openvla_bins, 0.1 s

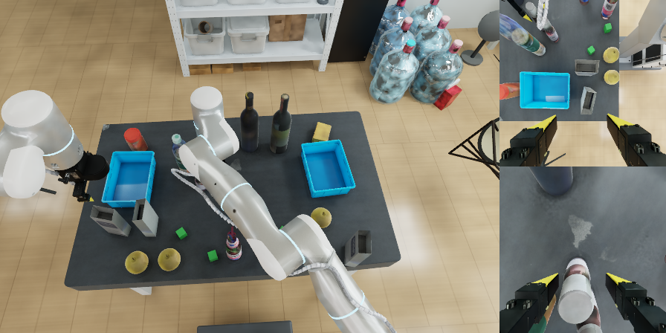R -139 -1 1295, 1 51 86, 54 72 -44, 69. L -484 65 987, 0 50 86, 5 86 -50, 70. Camera 1204, 0 -50 -87

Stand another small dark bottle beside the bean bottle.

128 123 111 129 127 127 210 128 128 128 128 128 128 212
